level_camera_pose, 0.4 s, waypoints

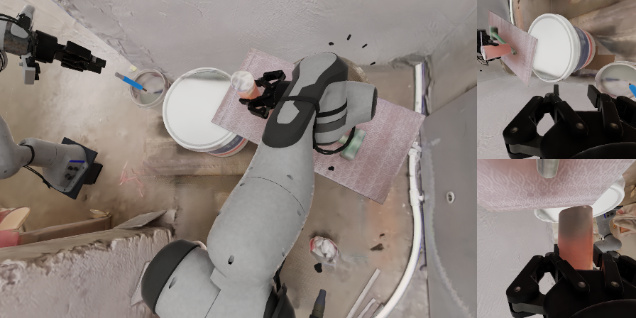R -109 701 309, -85 42 32, -40 -12 -91, 59. L -559 642 404, 63 77 -6, -77 64 8, 56. Camera 1150, -19 97 16, 98 19 0
R473675327415542532460488409059 L360661351563577494423564508056

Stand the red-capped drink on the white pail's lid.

R435679348412542524469489406060
